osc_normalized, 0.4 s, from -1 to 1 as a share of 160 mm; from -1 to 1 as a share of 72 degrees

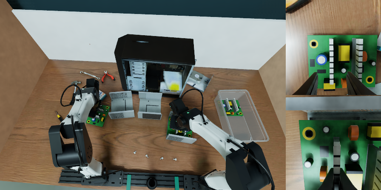R 277 -126 75, 20 -2 -98, -14 -99 -1, 6. L 318 358 106, 6 34 -94, 98 -19 0, 32. Camera 6 48 870, 50 3 -87, 6 -100 0

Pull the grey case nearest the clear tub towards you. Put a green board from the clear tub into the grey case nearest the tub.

[-0.003, -0.009, -0.108, -0.002, -0.001, 0.002, 0.99, 0.000, 0.000, 0.000, 0.000, 0.000, 0.000, 0.31]
